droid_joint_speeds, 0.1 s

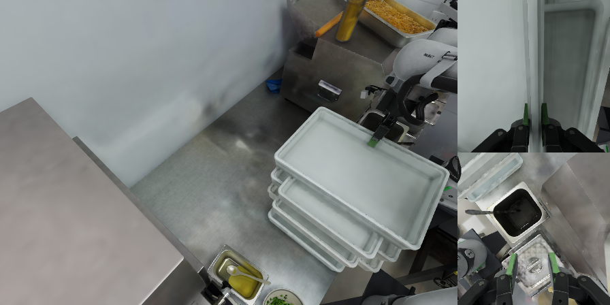R joints 58 -80 -41 -136 -38 80 -23, 320 -390 434, 15 21 -97, 82 -57 0, 45. L joints -44 3 -11 -114 12 99 -57, 319 -61 282, -1 35 -94, 0 -94 -35, 17. Camera 352 625 910, 38 -43 -82, -75 -66 0

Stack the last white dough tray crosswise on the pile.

[0.00, 0.00, 0.00, 0.00, 0.00, 0.00, 0.00, 0.50, 0.05, 0.00, -0.06, -0.01, 0.00, 0.00, 0.00, 1.00]
